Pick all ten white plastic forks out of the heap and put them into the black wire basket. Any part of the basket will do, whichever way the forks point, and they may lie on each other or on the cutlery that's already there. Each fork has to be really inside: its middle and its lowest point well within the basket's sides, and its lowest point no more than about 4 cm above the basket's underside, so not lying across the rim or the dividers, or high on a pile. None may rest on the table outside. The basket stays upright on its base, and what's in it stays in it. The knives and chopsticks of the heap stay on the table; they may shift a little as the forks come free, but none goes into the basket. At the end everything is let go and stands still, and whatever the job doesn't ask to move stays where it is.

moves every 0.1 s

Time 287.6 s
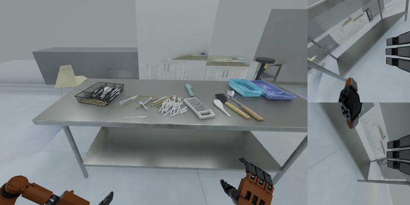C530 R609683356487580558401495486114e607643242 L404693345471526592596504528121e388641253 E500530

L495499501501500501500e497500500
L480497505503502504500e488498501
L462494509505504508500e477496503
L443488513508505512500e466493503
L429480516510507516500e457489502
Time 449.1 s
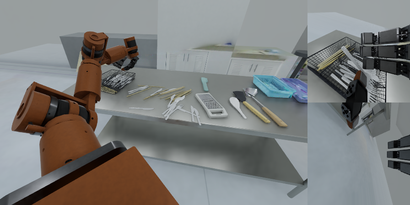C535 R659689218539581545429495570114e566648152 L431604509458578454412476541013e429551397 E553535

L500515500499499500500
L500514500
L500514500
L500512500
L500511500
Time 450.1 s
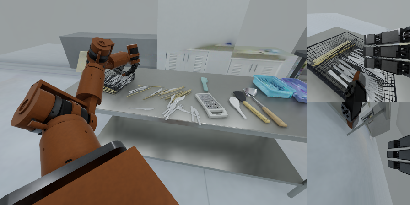C535 R659689218539581545429495570114e566648152 L431613510457577453412476540026e432555398 E553535

hold
hold
hold
L500494500
L500488500
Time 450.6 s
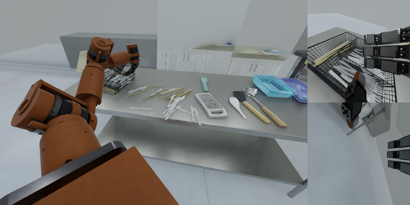C535 R659689218539581545429495570114e566648152 L431612509457577453412476540025e432555398 E553535

L501487500
L500486500
L500486500
L500489500
L500495500
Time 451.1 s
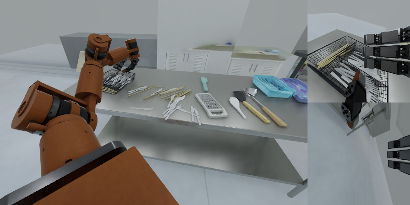C535 R659689218539581545429495570114e566648152 L431605510458577453412476540025e431552398 E553535

hold
hold
hold
L505500499e501499500
L521500495501501499500e507496500
L542500489502501497500e515492500
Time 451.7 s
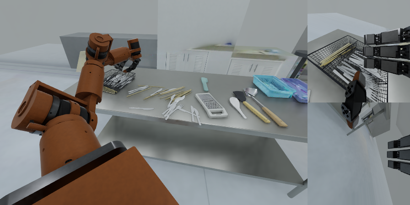C535 R659689219539581545429495570114e566648152 L437605508458578454411477540025e434551397 E553535

L560500482503502497500e524490499
L573502474504502498500e531489498
L582504465506503498500e538488496
L587507456507504498500e542488493
L588508448509505498500e548489490
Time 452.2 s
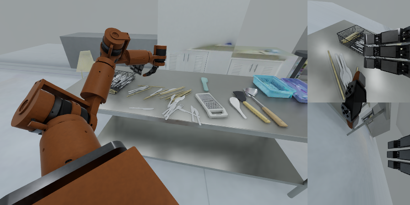C535 R659689218539581545429495570114e566648152 L479608490462585465412478542025e453545395 E553535

L584511441511505498500e550492486
L578513435512507498500e552495483
L570513432513509497500e551497480
L562513431514510497500e550500477
L553512433514512497500e548503475
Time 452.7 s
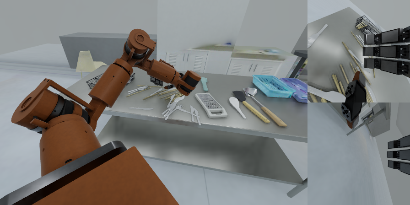C535 R659689218539581545429495570114e566648152 L517615455465593492417473549025e478543385 E553535

L544509436514513496500e542504474
L537506441512513496500e537506475
L529505448510512496500e531506477
L521504458509511496500e524506480
L514501468507508497500e518505485
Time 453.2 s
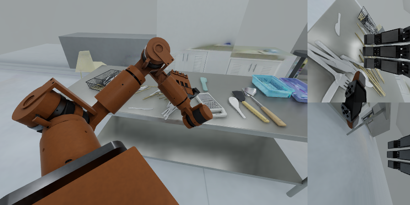C535 R659689218539581545429495570114e566648152 L533618428474595517427469561025e495545374 E553535

L508500482503505498500e509503492
L503501493e503500497
hold
hold
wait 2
L502505501
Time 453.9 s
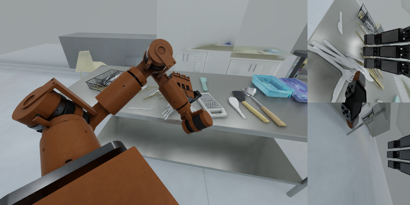C535 R659689218539581545429495570114e566648152 L535618424476595520428469563025e497546372 E553535

L503511502
L503514502
L503513501
L502513500
L501513500
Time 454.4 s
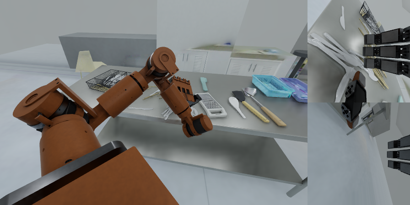C535 R659689218539581545429495570114e566648152 L536625425476595520428469562025e499552372 E553535

L500510500
L500507500
L500506500
L505503503
L510501507
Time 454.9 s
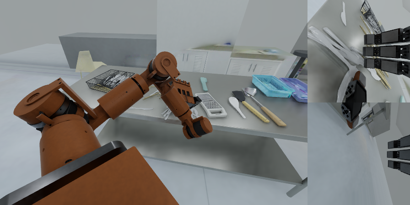C535 R659689218539581545429495570114e566648152 L538628426477595520428469562025e500555371 E553535

L512501508
L512500507e505502494
L512500507e505502494
L511500507
L510501506
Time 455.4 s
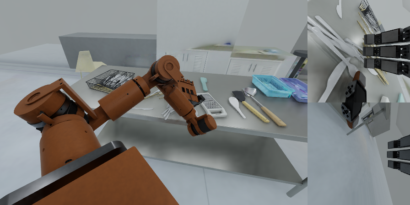C535 R659689218539581545429495570114e566648152 L543628429477595520428470562025e502556370 E553535

L511501507
L512500507
L512500507
L512501508
L511501508
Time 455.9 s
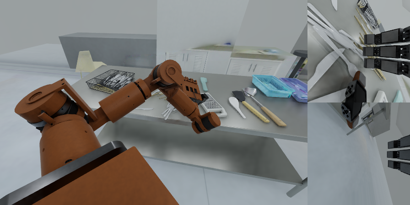C535 R659689218539581545429495570114e566648152 L550628434477595520428469563025e503559368 E553535

L511500507
L510500506
L506501503
hold
L500494500
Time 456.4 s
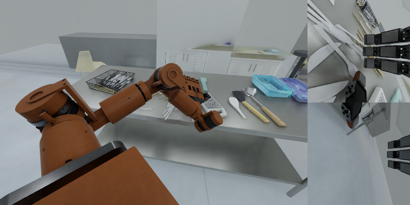C535 R659689218539581545429495570114e566648152 L553628436477595520428469563025e504561367 E553535

L500488500
L500490499
L498495495499499497500
L496499489498498495500e496499505
L496500487497497494500e496499505
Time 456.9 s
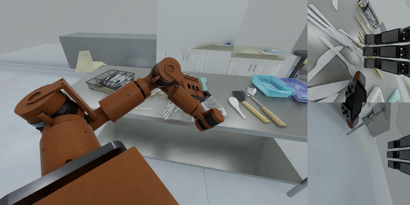C535 R659689218539581545429495570114e566648152 L552625433480596517426474562025e503558368 E553535

L496500487497497494500
L496500488497497495500
L495500488497498495500
L496499488497498494500
L496499489498497495500
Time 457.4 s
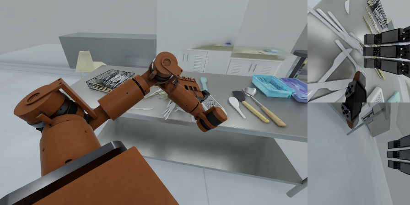C535 R659689218539581545429495570114e566648152 L550625426490599511421485559025e502556370 E553535

L496500490498498496500
L497501491498498496500
L497500492498498496500
L498500494498499497500
L499494498
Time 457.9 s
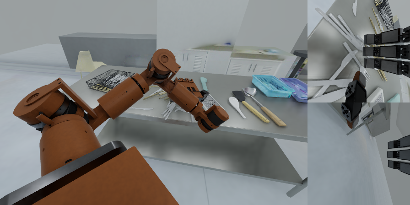C535 R659689218539581545429495570114e566648152 L549624422496600508418492557025e501555371 E553535

L500488500
L500486500
L500486500
L500486500
L500490500
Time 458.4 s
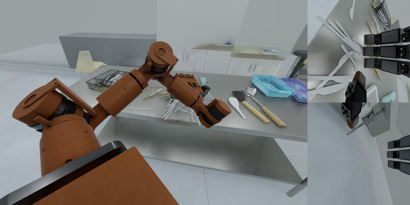C535 R659689218539581545429495570114e566648152 L549617422497600508418493557025e500550371 E553535

L500496500
hold
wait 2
L497506501500501500500
L495511502501502501500
L494513502501503501500
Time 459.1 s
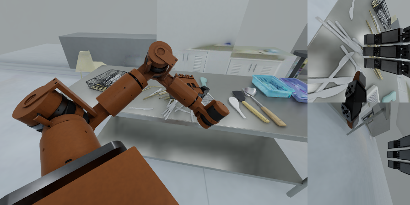C535 R659689218539581545429495570114e566648152 L548619422496600508420492559025e499550372 E553535

L494513502
L494512502500502500500
L495513502500503500500
L494513503
L496508502500501500500
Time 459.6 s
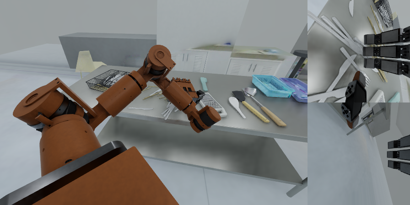C535 R659689218539581545429495570114e566648152 L545626423497600508422492562025e497553374 E553535

L499509500
L500512500
L500511500
L500507500
L500504500500500500494
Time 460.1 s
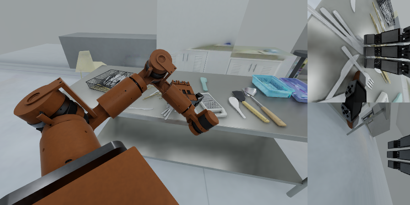C535 R659689218539581545429495570114e566648152 L545630424497600509422492562021e498557374 E553535

L500503500500500500494
L500503500500500500496
L500502500500500501494
hold
hold
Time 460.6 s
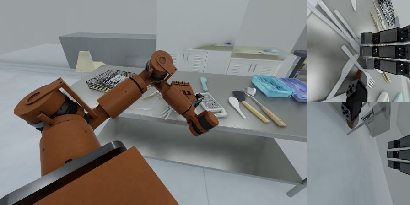C535 R659689218539581545429495570114e566648152 L545630424498600509422492562013e498557374 E553535

hold
L499500500
L499499500
L499499500
L500498500
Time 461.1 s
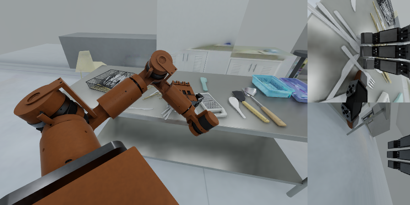C535 R659689218539581545429495570114e566648152 L545630424497600509422492562013e498557374 E553535

L500498500
L500498500
L500498500
L500498500
L500498500
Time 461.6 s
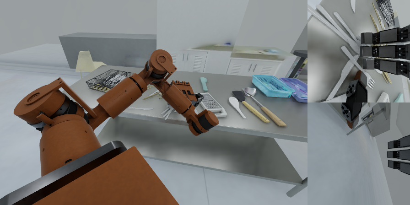C535 R659689218539581545429495570114e566648152 L544630424496600509422491562013e498556374 E553535

L500497500
L501497500
L501497500
L500497500
L500495500
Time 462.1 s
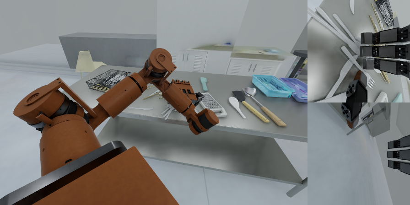C535 R659689218539581545429495570114e566648152 L544628424496600509422491562013e497555374 E553535

L500492500
L500489500
L500487500
L501485500
L501485500
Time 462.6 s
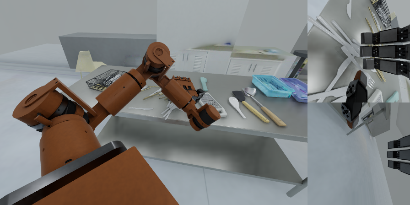C535 R659689218539581545429495570114e566648152 L544622424496600509422491562013e496551374 E553535

L500486500
L500490500
L501495500
hold
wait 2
L500500502499500500500e497499503
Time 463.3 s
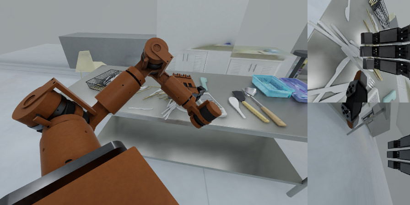C535 R659689218539581545429495570114e566648152 L544619424496600509422491562013e495548375 E553535

L499500509497499500500e492499508
L497499519495498501500e485500513
L495498528493498501500e479500518
L492496536492498501500e472501522
L487493544491497502500e466504524
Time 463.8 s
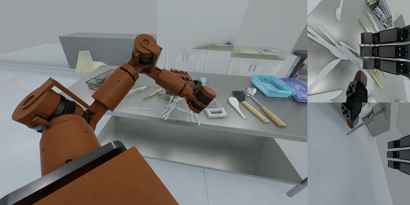C535 R659689218539581545429495570114e566648152 L541618437492600496420496560013e484548383 E553535

L480489554491497502500e460506526
L473485561492497503500e455507525
L462482567493497503500e451510523
L450480572494497503500e447513521
L436479574495497504500e444516518
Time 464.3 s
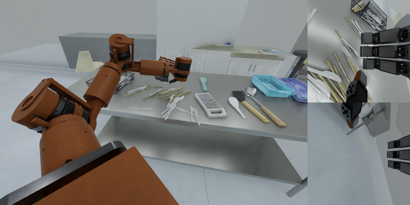C535 R659689218539581545429495570114e566648152 L521609472485597482417498556013e459553396 E553535

L421480574497496505500e442518514
L410482570498496507500e445520509
L399486564498495508500e446522505
L392491555498494508500e449523500
L388496544498494509500e452524497
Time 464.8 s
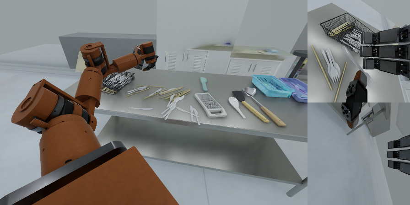C535 R659689218539581545429495570114e566648152 L469601506471593476414487549013e431564399 E553535

L389501534499494509500e456523494
L398504524499494508500e463521492
L408507515498494508500e469520492
L426507509498495507500e477516492
L444507504498496504500e483512494
